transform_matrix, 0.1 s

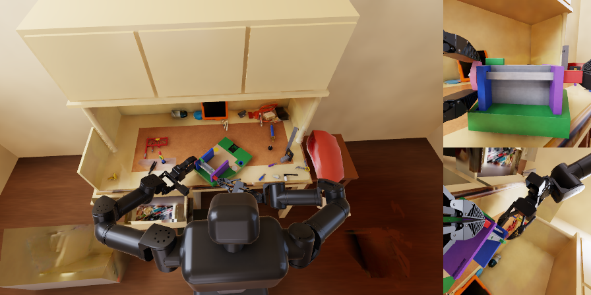R 394 33 88, 52 83 -17, 78 -39 50, 0. L 527 166 88, 69 -71 -14, -10 9 -99, 47. Camera -165 36 1249, 55 -2 -83, -5 -100 -1
right matrix: -0.348 0.778 0.524 0.394 0.393 -0.386 0.834 0.033 0.851 0.496 -0.172 0.088; gripper: 0.000
left matrix: -0.719 -0.101 0.687 0.527 -0.695 0.091 -0.714 0.166 0.010 -0.991 -0.136 0.088; gripper: 0.047

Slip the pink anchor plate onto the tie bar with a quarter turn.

right matrix: -0.348 0.778 0.523 0.394 0.393 -0.386 0.835 0.033 0.851 0.496 -0.171 0.088
left matrix: -0.718 -0.264 0.644 0.526 -0.696 0.262 -0.669 0.165 0.008 -0.928 -0.372 0.089; gripper: 0.003
